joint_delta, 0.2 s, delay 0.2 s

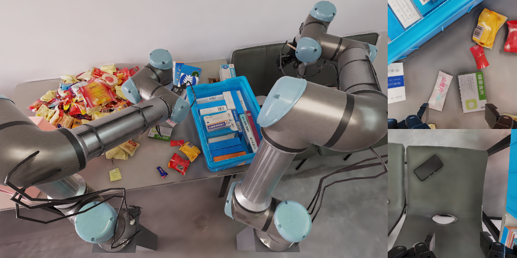R joints 66 -74 91 -116 -84 -36, 641 -417 223, 17 3 -98, -21 98 -1, 66. L joints 51 -85 113 -117 -85 -107, 472 124 152, 4 8 -100, -93 37 -1, 80. Camera -112 -16 993, 50 2 -87, 0 -100 -2

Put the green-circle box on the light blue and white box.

R500500500500500500499 L520514636354487432499
